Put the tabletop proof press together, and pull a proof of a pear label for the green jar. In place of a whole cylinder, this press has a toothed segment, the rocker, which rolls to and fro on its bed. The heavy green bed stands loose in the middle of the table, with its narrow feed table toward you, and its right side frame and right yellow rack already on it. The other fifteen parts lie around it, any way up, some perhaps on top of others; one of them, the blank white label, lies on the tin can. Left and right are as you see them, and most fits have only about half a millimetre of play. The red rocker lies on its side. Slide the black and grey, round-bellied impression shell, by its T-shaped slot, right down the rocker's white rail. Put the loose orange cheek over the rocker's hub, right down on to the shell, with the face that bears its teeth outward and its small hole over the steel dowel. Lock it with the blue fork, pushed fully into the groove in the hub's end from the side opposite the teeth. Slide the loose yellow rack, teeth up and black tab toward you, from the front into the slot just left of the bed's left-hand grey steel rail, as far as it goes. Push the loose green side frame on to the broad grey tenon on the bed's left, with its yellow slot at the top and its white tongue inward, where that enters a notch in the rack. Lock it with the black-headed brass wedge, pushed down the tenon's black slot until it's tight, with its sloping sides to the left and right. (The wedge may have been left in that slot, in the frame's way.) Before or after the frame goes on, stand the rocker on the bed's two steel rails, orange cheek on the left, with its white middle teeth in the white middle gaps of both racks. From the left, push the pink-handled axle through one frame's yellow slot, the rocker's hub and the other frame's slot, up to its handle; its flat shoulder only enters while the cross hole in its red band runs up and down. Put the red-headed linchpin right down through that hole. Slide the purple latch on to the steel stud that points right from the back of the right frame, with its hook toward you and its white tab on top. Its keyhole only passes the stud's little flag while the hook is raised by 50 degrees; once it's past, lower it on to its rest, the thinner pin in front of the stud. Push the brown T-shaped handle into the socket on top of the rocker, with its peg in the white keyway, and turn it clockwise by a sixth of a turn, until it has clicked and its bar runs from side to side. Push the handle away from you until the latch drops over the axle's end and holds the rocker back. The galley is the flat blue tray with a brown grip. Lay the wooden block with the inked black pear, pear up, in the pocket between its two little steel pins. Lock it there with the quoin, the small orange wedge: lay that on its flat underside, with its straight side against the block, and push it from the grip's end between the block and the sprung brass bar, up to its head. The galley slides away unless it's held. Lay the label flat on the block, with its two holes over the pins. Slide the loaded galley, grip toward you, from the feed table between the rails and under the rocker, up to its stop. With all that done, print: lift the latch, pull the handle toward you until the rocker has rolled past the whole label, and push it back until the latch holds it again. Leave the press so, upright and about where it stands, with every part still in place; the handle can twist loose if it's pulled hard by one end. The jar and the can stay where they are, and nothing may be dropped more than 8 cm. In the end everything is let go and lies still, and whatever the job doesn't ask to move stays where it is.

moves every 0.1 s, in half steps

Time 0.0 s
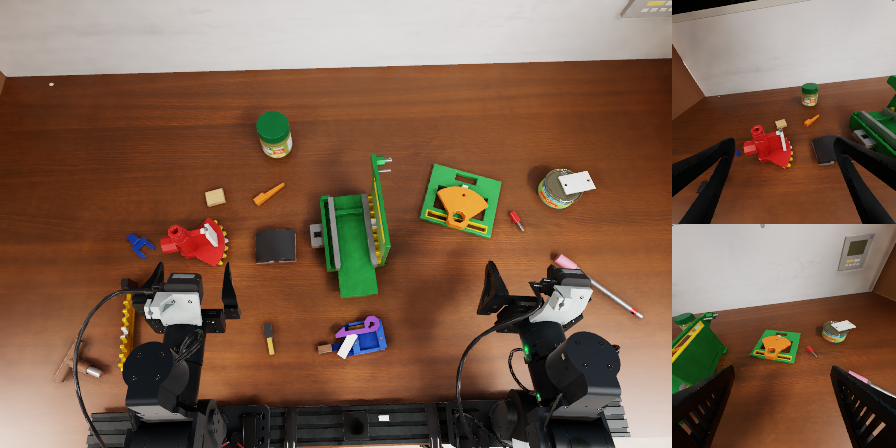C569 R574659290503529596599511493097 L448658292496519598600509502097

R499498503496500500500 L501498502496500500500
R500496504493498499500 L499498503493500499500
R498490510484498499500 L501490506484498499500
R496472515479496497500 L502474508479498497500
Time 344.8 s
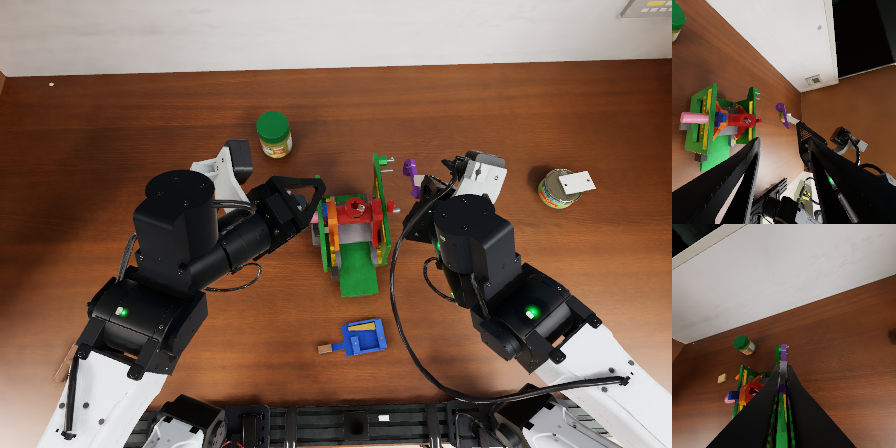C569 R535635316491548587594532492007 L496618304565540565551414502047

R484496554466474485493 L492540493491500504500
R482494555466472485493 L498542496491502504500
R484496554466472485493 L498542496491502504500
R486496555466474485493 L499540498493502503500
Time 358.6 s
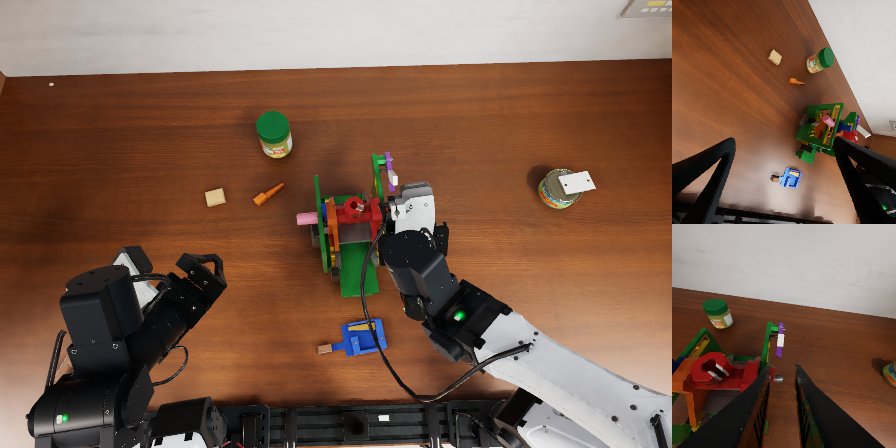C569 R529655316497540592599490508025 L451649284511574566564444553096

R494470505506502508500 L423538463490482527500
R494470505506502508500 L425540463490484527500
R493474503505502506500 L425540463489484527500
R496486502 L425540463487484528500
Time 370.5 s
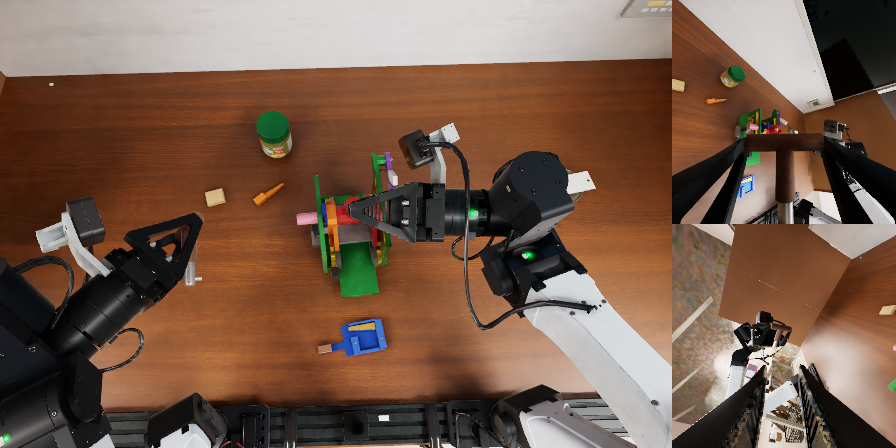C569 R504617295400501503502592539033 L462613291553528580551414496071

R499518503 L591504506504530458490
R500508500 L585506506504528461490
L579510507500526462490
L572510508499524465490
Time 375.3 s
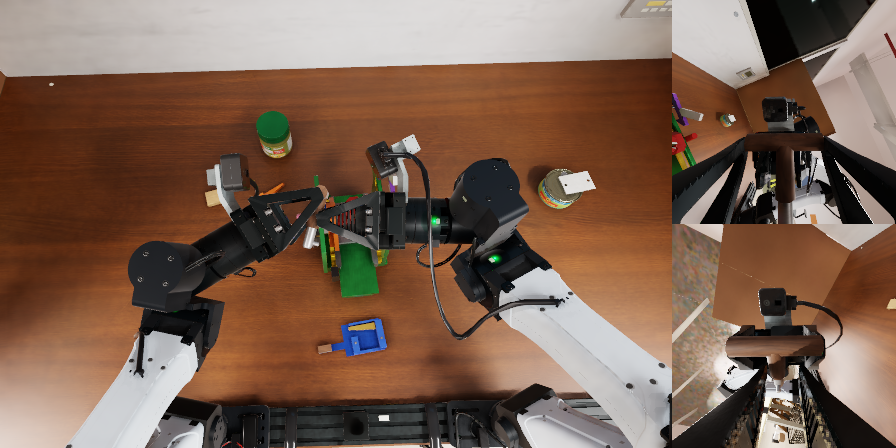C569 R495621294400502503503593536033 L498612300586480546499408462071

R495478513
R495480513
R495480513
R498484510
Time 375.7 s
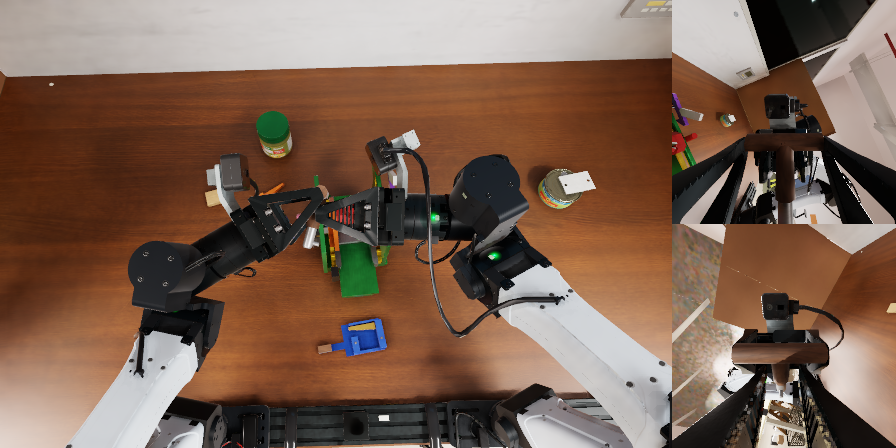C569 R494619295400502504503593538033 L498612300586480546499408462071

R498490505
R499494503
hold
hold
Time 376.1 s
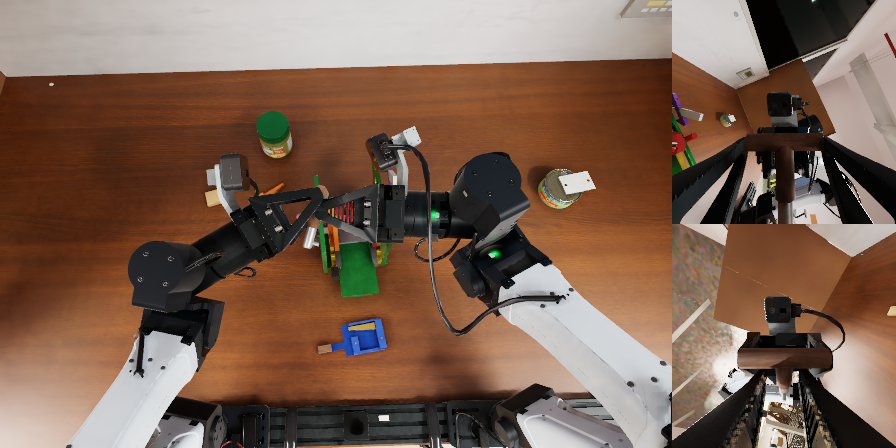C569 R494618296400501505503593538033 L498612300586480546499408462071

hold
hold
R500500500500500500467
R500500500500500500467
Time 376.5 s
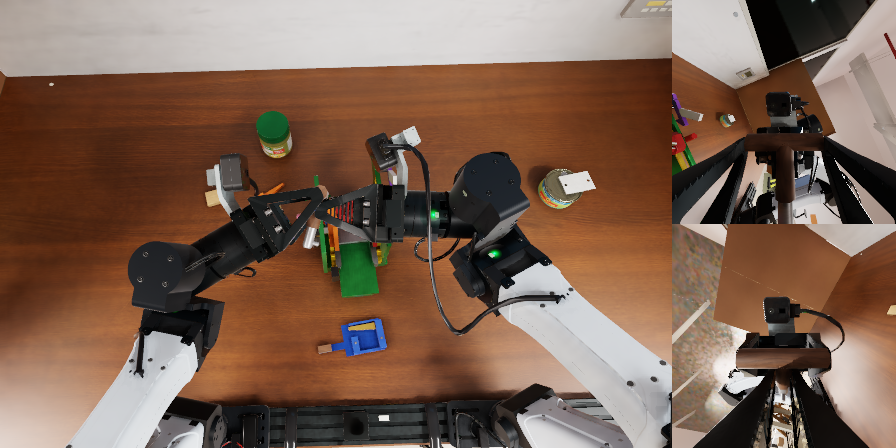C569 R494618296400501505503593537015 L498612300586480546499408462071

R500500500502500499485
R500500500502500499485
R500500500502500499485
hold
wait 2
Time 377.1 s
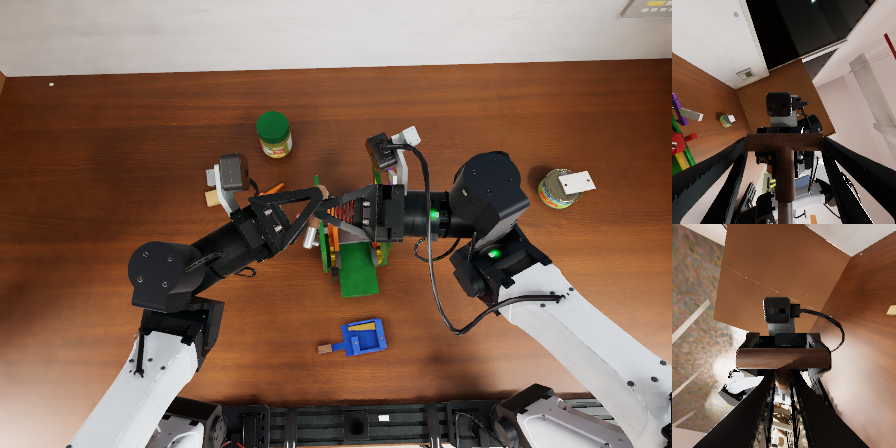C569 R494618296400502505503593537015 L498612300586480546499408462071

hold
L500500500500502500522
L500500500500502500522
L500500500500502500518
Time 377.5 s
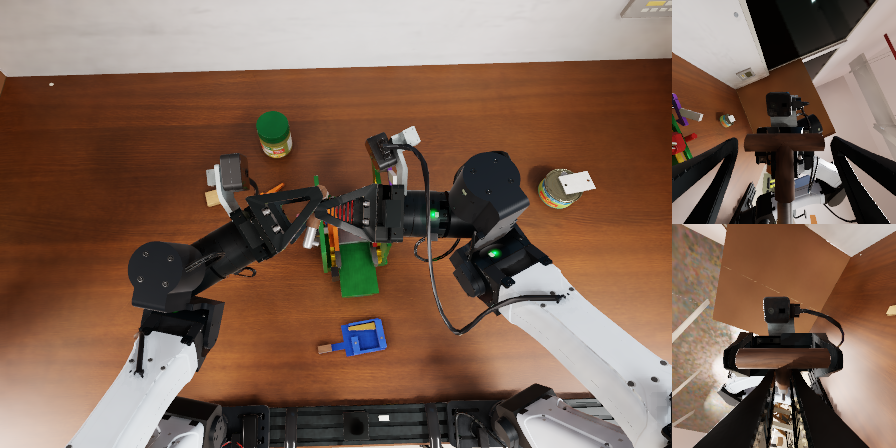C569 R494618296400502505504592538015 L498612300586480546499408462091

hold
hold
hold
L495502498
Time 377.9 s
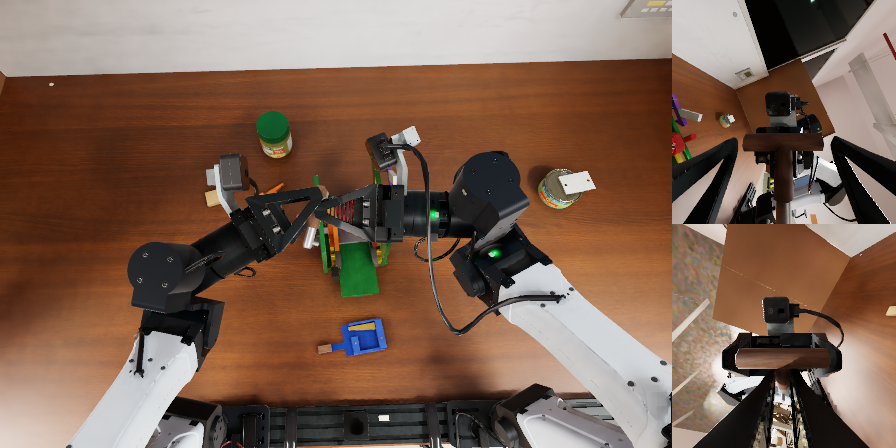C569 R494618296400502505504592538015 L498612300586479546499408461092

L486504493
L472510487
L462512480
L468508480
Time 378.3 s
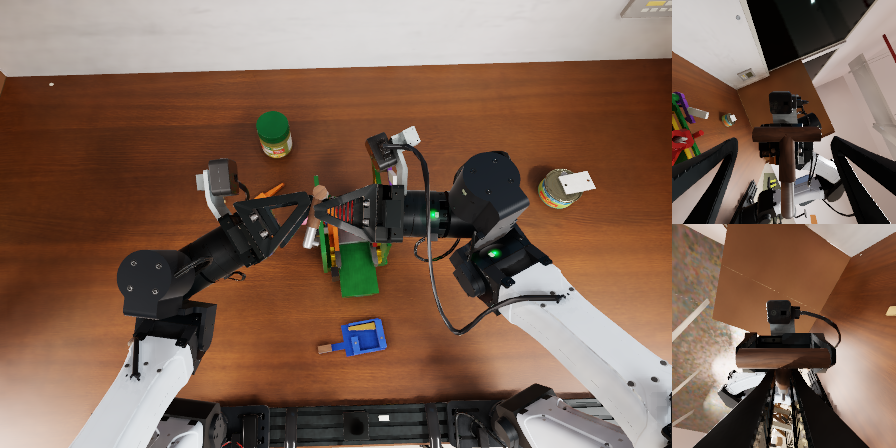C569 R494618296400502505504592538015 L494613298586479546499408461092

L474504477
L475506481
L476506482
L481506483
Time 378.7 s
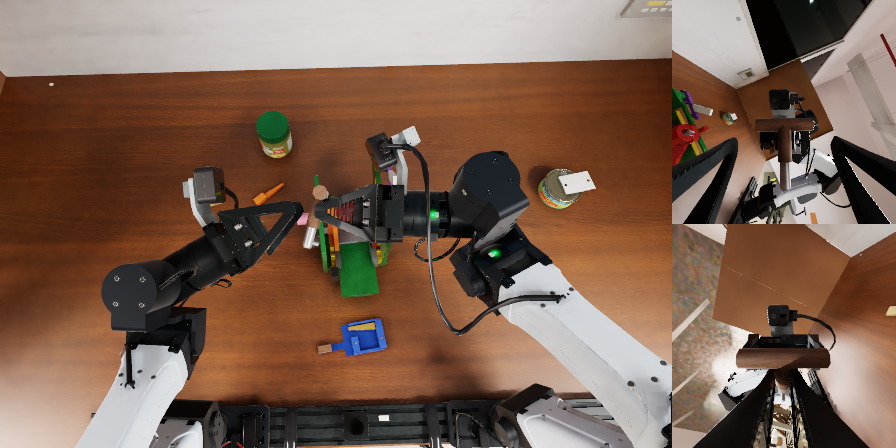C569 R494618296400502505504592538015 L490614296587479546498408461092

L482506484
L482504486
L483504488
L483504488
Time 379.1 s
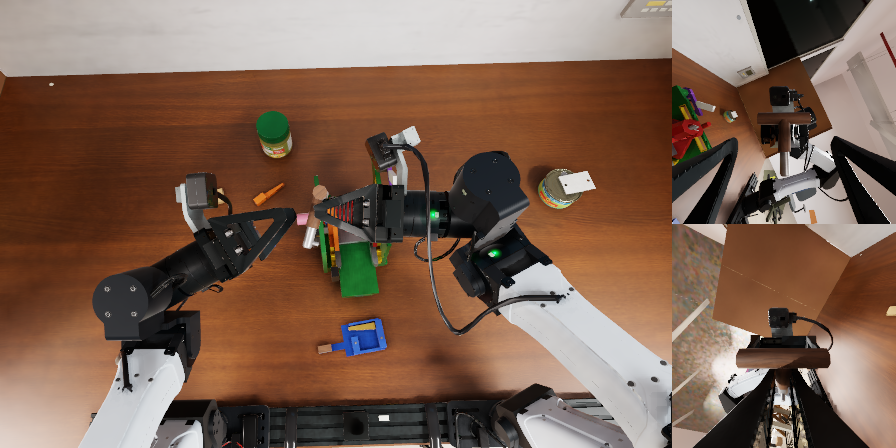C569 R494618296400502505504592538015 L488614294587479545498408461092

L489502490
L493502494
L496502495
L494500496
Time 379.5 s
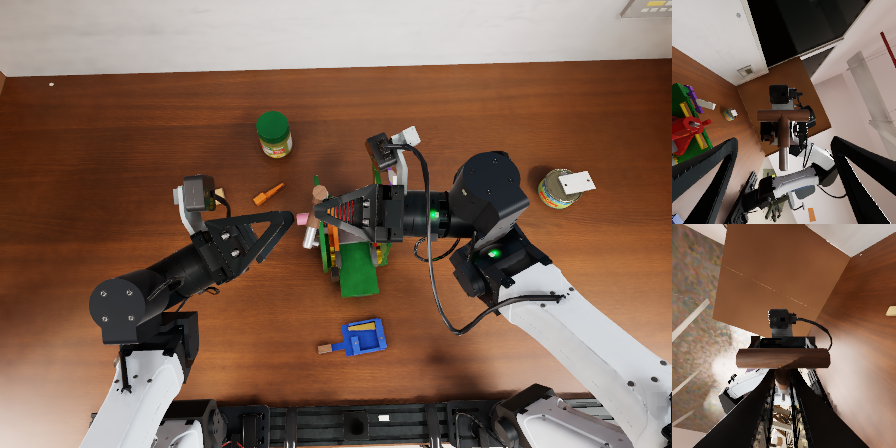C569 R494618296400502505504592538015 L487614294587480544498408462092

L495500498
L495500498
hold
hold
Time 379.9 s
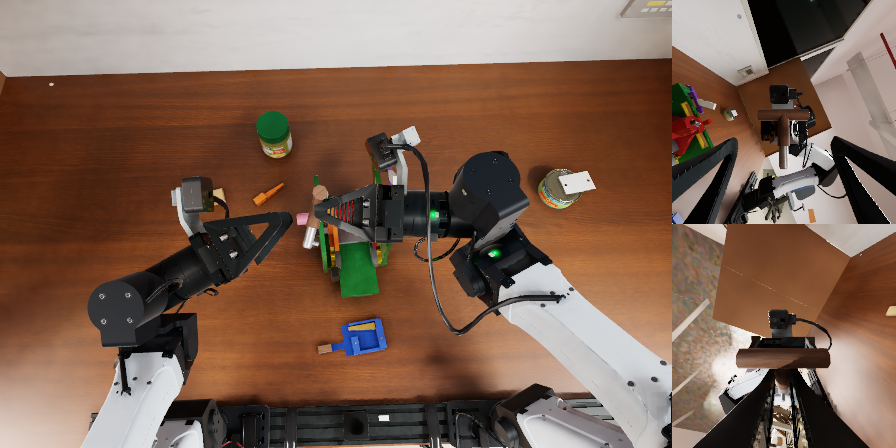C569 R494618296400502505504592538015 L487615293587480545498408462092

hold
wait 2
R503502501504500498490
R504504503507500497490
R509510509519502493490
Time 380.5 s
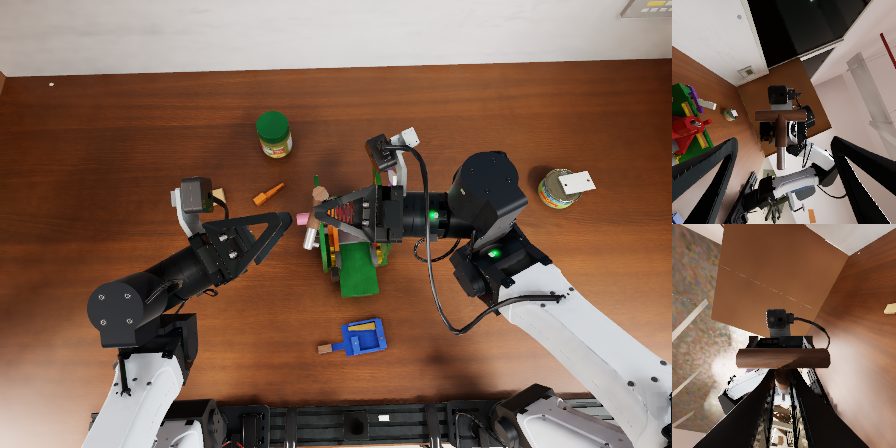C569 R494620296400504505505593537015 L486615293587480545498408462092

R513510514531504490490
R518514520542506487490
R521514526552506484490
R525512530560508483490
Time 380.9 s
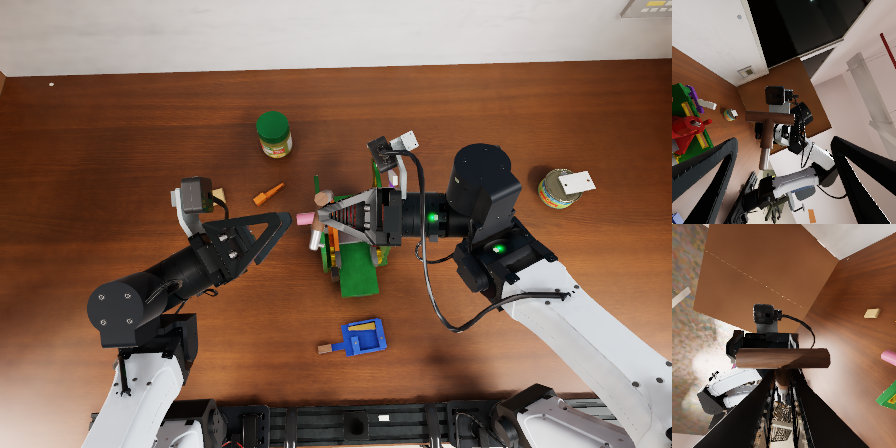C569 R496624298401512507513587548015 L486615293587480545498408462092

R524512533565508483490
R525512535567508482490
R525514535566508480490
R525516535563508479490
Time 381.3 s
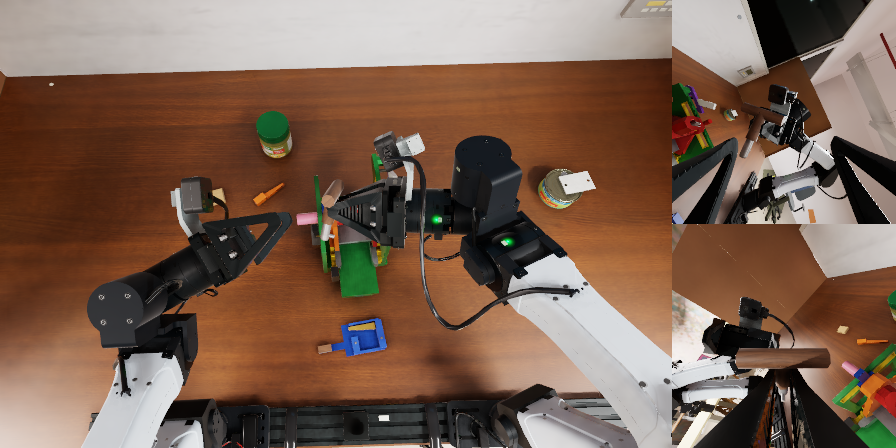C569 R499628302403519514523570568015 L486615293587480545498408462092

R527518534563508479490
R528518536563508479490
R528520536560508478490
R529524533558508477490
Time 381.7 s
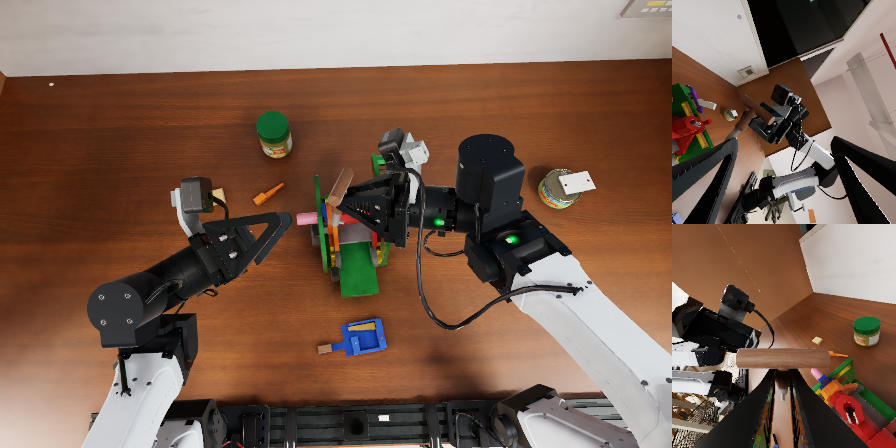C569 R502631307406523524532545583015 L486615293587480545498408462092

R529530533555510476490
R530536530552510475490
R531542528552510473490
R530544526546510476490
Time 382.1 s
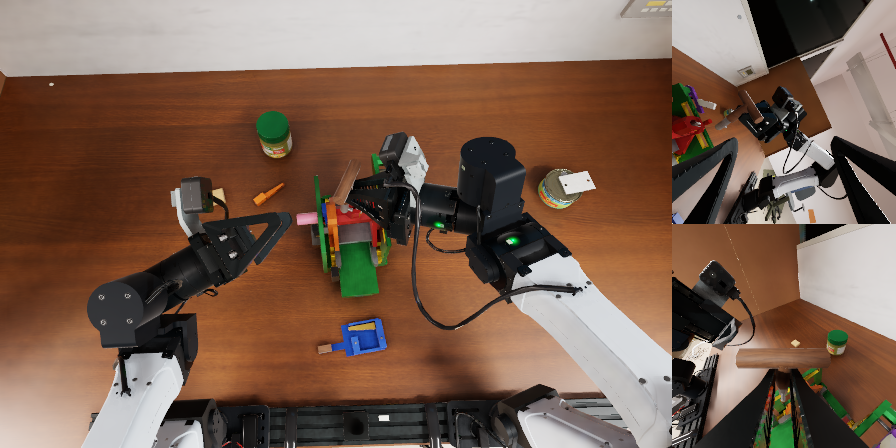C569 R505634312409526534539519590015 L486615293587480545498408462092

R528544522541508479490
R526540517530508484490
R521538512520506486490
R518536509513504490490
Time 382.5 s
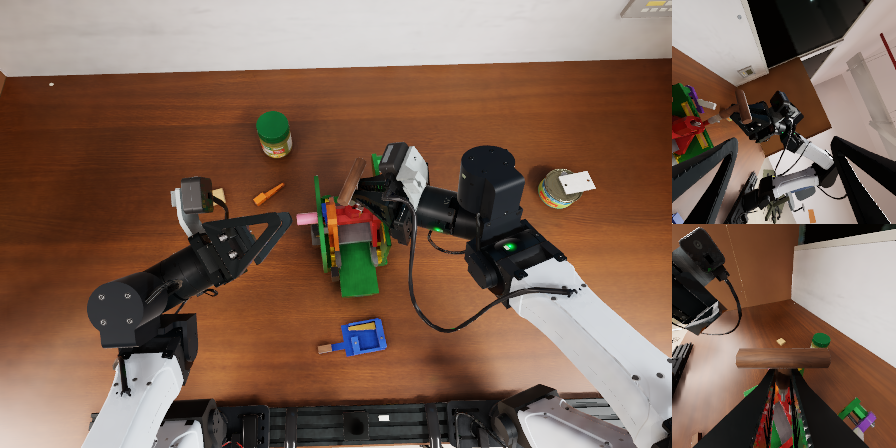C569 R507637315412526540542502591015 L486615293587479545498408462092

R517536508509504491490
R516538506507504492490
R513544505504502494490
R512544503
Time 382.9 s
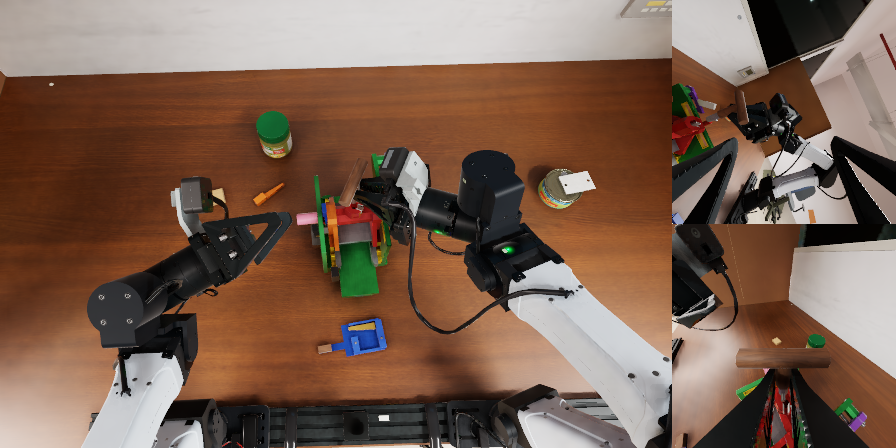C569 R507638315413525542543496590015 L486615293587479545498408462092

R512542501496502495490
R512538501496502495490
R510532502
R510532502496502495490
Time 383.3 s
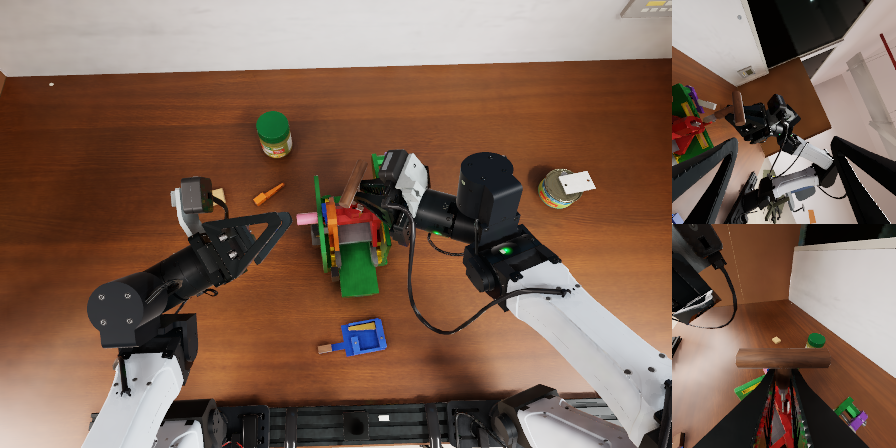C569 R507639315413525542543496590015 L486615293587479545498408462092

R512530501496502495490
R511530499
R509526500
R504516500
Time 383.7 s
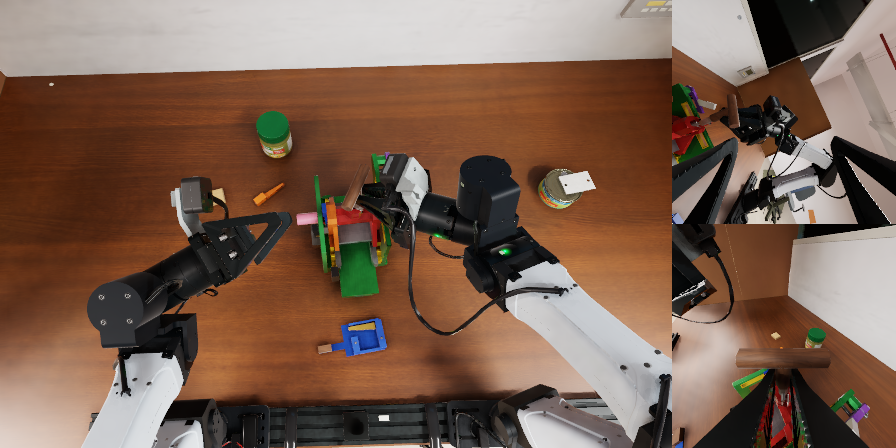C569 R508643315414528543544497590015 L486615293587479545498408462092

R503504501
hold
hold
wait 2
R499502503500502500490
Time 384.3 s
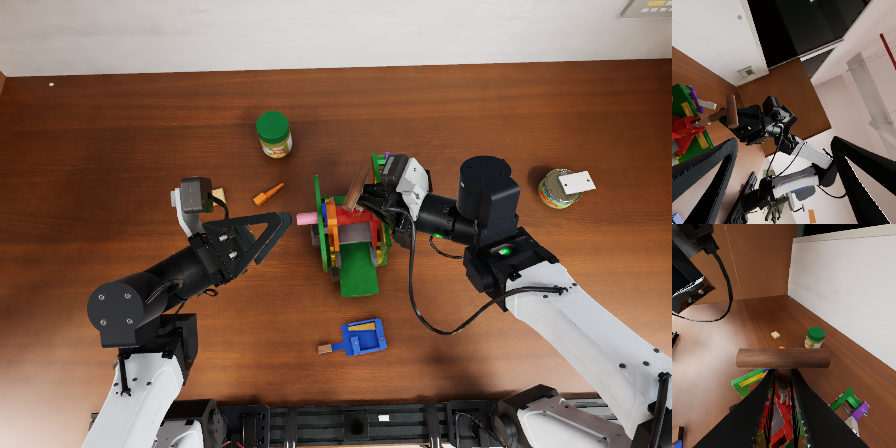C569 R509643316414528543544496590015 L486615293587479545498408462092

R500506504502506499490
R500506504
R501506502
hold
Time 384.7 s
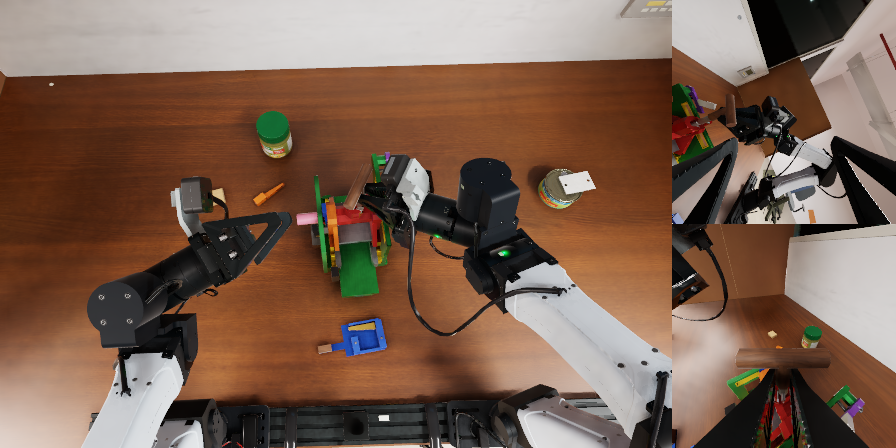C569 R509644316415528545546495589015 L486615293587479545498408462092

hold
hold
hold
R495500498
R491502495499498503490
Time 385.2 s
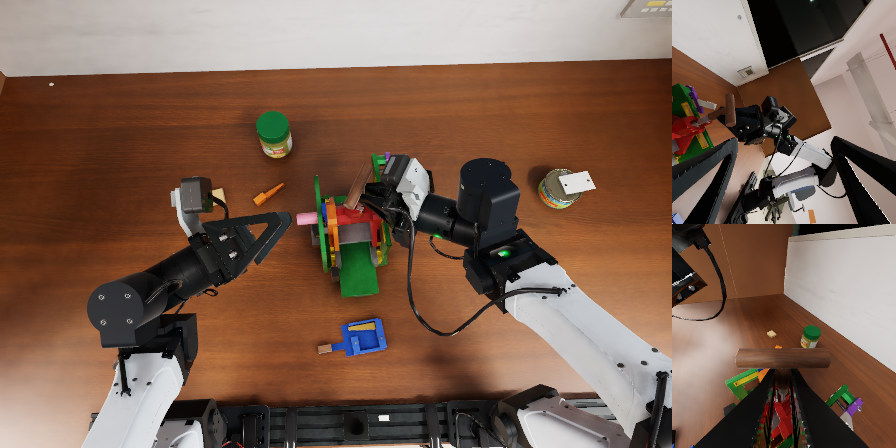C569 R510644317416528546547494588015 L486615293587479545498408462092

R491502495
R492504493
R492504493
R493504494
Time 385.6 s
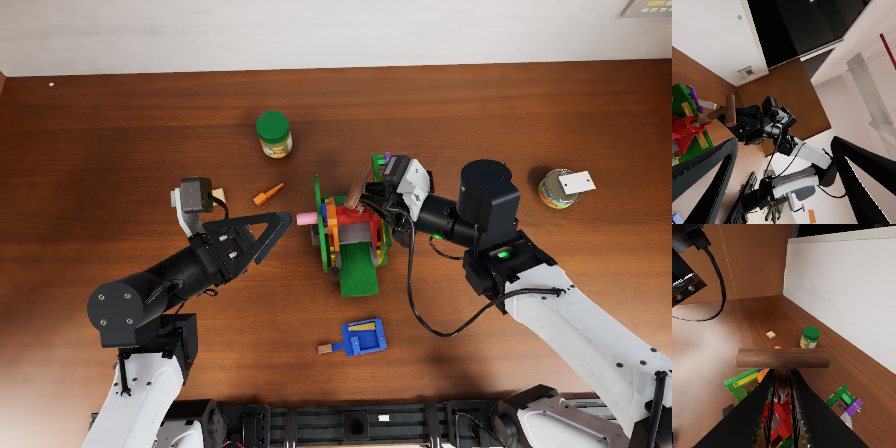C569 R510644317416527546547494588015 L486615293587479545498408462092

R493502494
R493502494
R493502494
R494502496
R496500497
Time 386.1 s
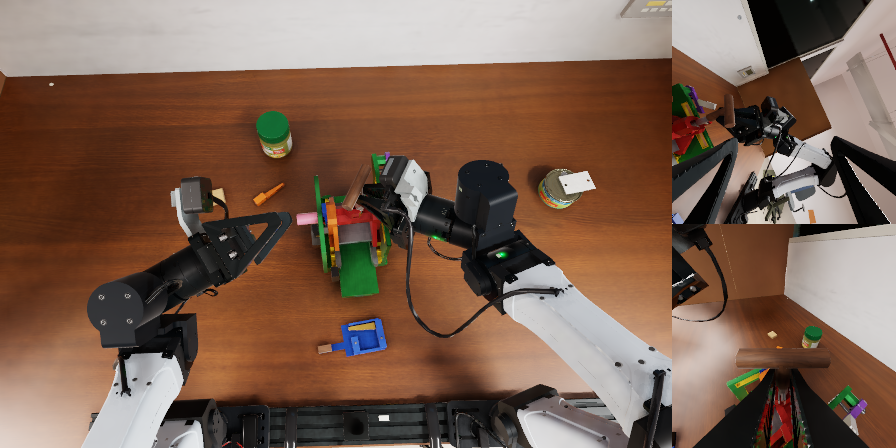C569 R509644316415527546546495589015 L486615293587479545498408462092

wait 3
R497500499
R496502497500498504490
R497508499
R499516498
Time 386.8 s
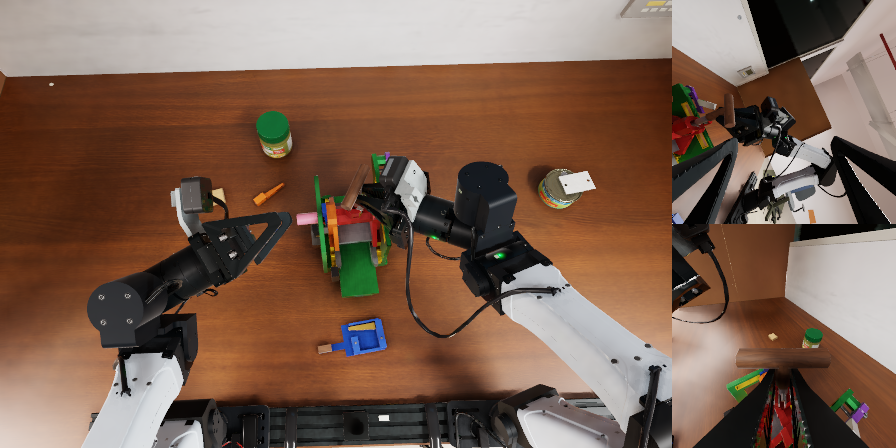C569 R508645316414525545546495589015 L486615293587479545498408462092

R501518497
R502514499
R502512499
R502510499
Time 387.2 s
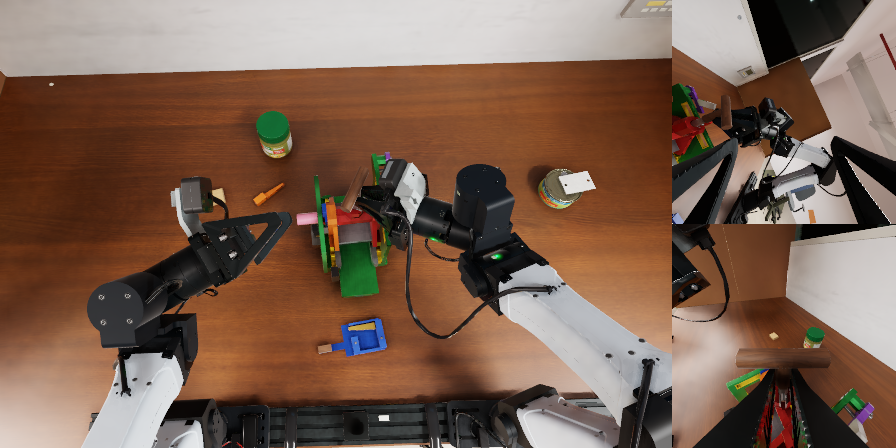C569 R508646316414525545545496589015 L486615293587479545498408462092

R502510499
R503508501
R503508501
R503508501
R503506501
R503506501
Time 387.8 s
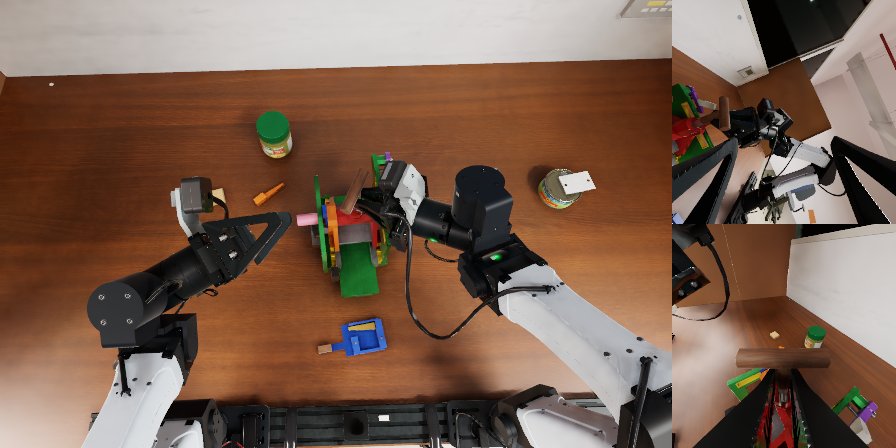C569 R508647316414525544545497589015 L486615293587479545498408462092

hold
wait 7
R502500499504500503490
R501504497507500506490
R501510497504500505490
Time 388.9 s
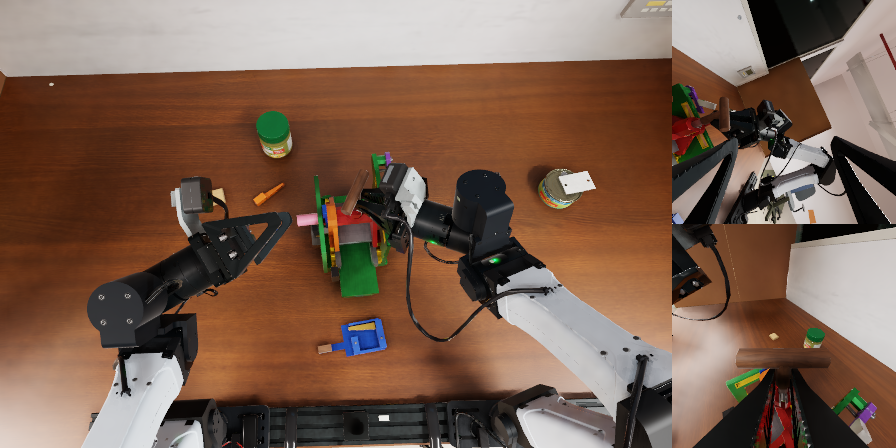C569 R508647316414523545545495589015 L486615293587479545498408462092

R501516497502500504490
R500514500
R500514500
R500514500
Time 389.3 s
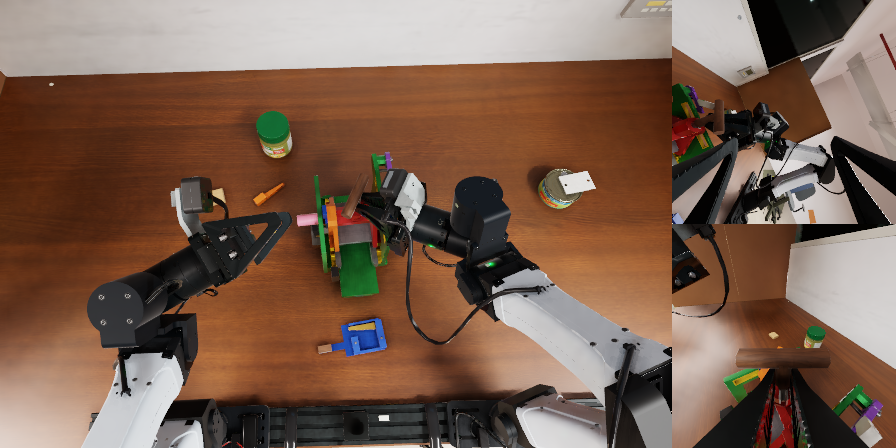C569 R508650316414522545545495589015 L486615293587479545498408462092

R500512500
R497510499
R497506499
hold
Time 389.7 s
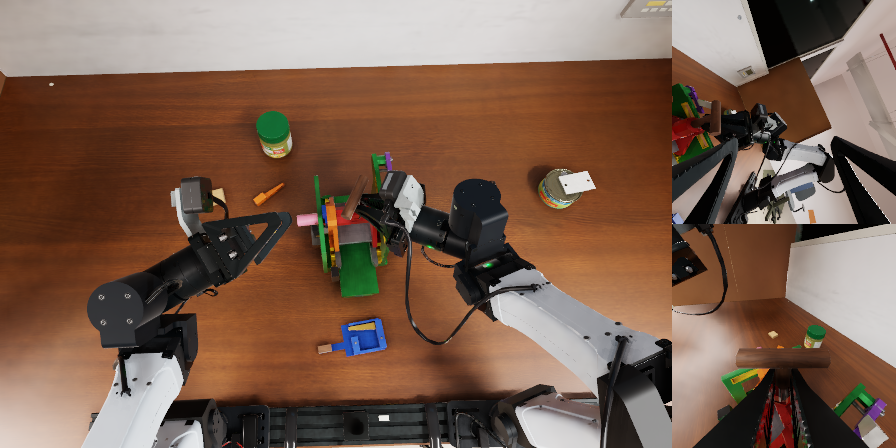C569 R508651316414521545545494589015 L486615293587479545498408462092

hold
hold
hold
hold
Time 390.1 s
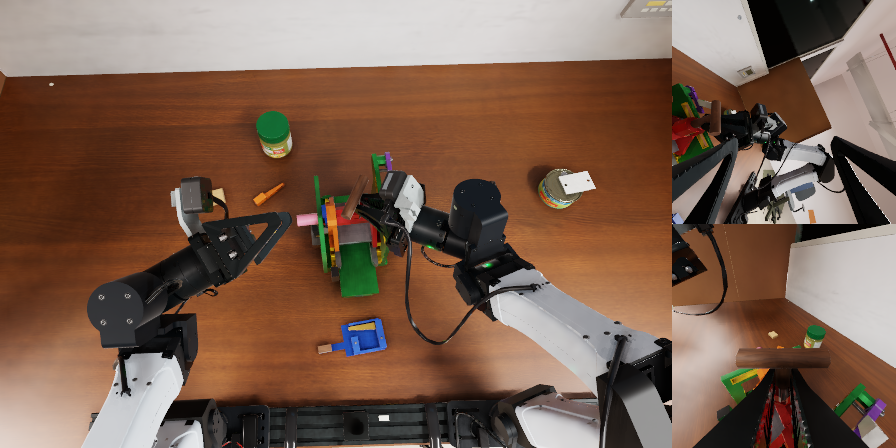C569 R508651316414521546545494589015 L486615293587479545498408462092

hold
hold
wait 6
R499502498500504500490
R500502500500510500490
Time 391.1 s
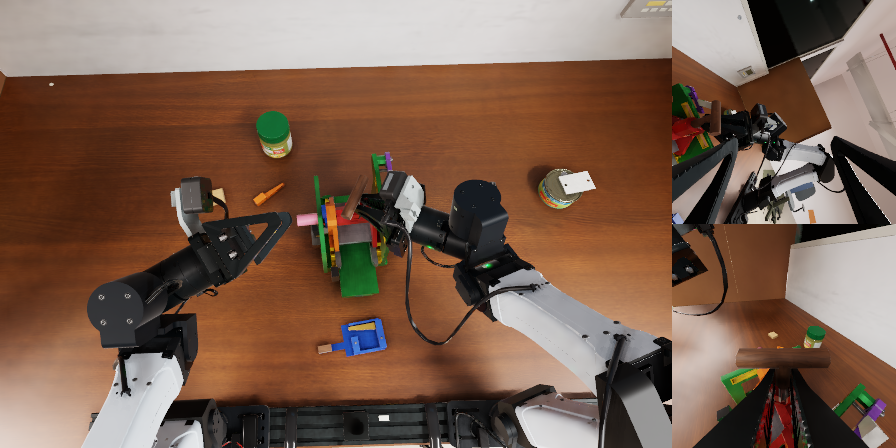C569 R508651316413520546546494589015 L486615293587479545498408462092

R501502502498524501490
R501502502498536501490
R502502504498546501490
R503502507496552502490
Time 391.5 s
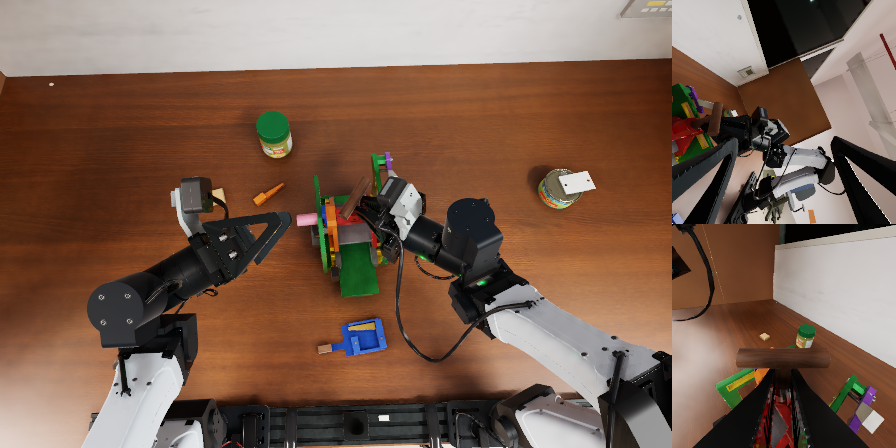C569 R508651315422519559559494580015 L486615293587479545498408462092

R505502506497554504490
R505502506497554504490
R507502506495554504490
R506502504495554504490
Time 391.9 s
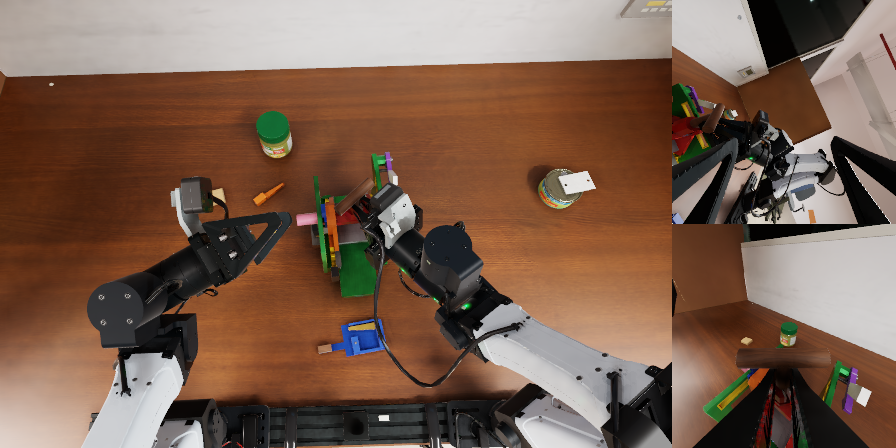C569 R509651316440519577578495562015 L486615293587479545498408462092

R508502503497554504490
R507502501497552504490
R508502503498552505490
R507502506498554505490
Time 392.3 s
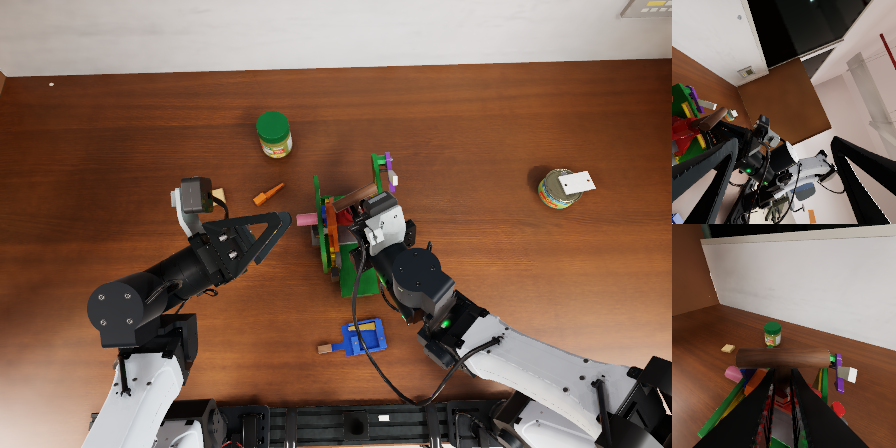C569 R509651315461518590591497541015 L486615293587479545498408462092

R507502506498554505490
R506500504497554504490
R505500502497552504490
R505498502500552504490
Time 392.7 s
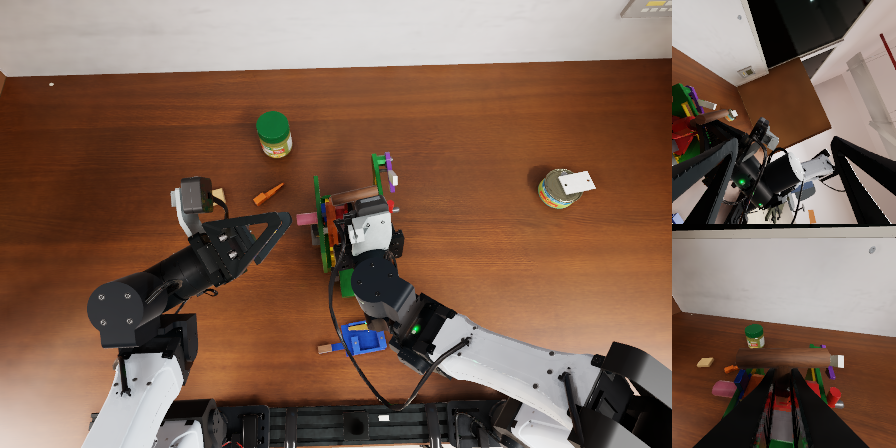C569 R509651315485518597599499515015 L486615293587479545498408462092

R506498499500542504490
R506498499500532504490
R504498498502514504490
R502498499503500501490
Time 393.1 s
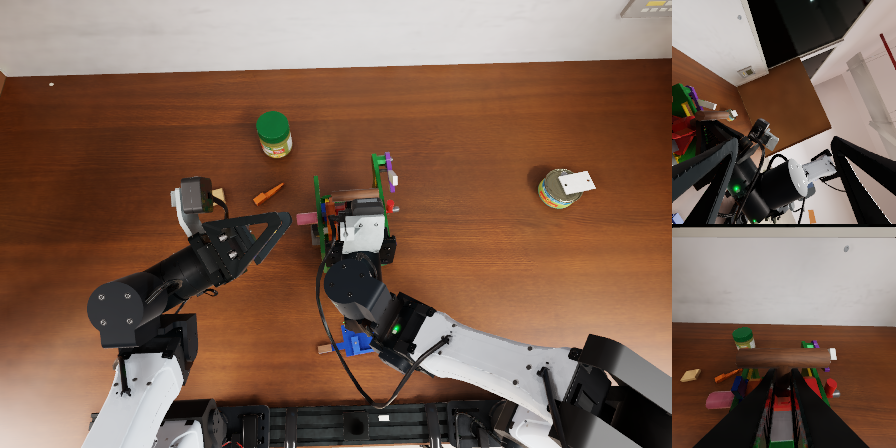C569 R509651315497518598600501502015 L486615293587479545498408462092

hold
hold
hold
hold
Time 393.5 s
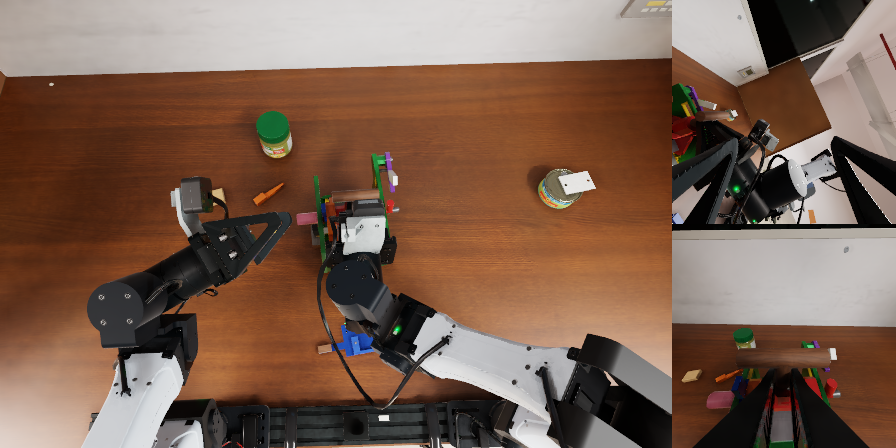C569 R509651315497517598600501503015 L486615293587479545498408462092

R500500504494498496490
R498500510488498499490
R494496525478500500490
R494498538468502502490
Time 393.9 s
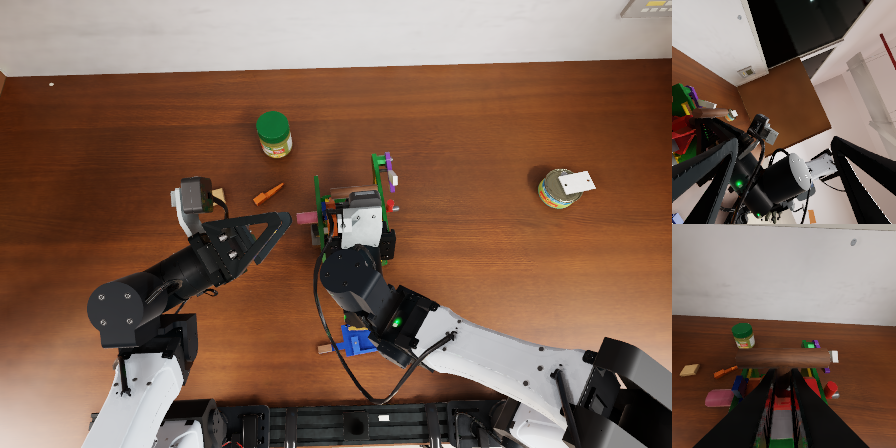C569 R509651317497526596600498504015 L486615293587479545498408462092

R491498546462502505490
R490500549459500506490
R489502552458500504490
R488504554455502503490
